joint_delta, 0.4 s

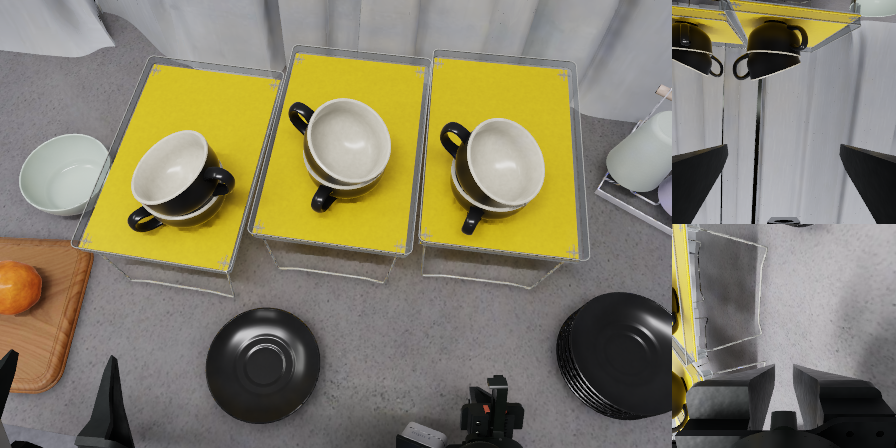R joints 45 82 6 24 33 -56, 229 -157 121, 73 -1 -68, -68 0 -73, 16. L joints -1 1 5 -8 2 -4, 241 234 289, 99 -10 -13, 9 99 -7, 90. Camera 149 -9 752, 43 1 -90, -2 -100 -2

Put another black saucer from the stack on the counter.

R436494547285627781499
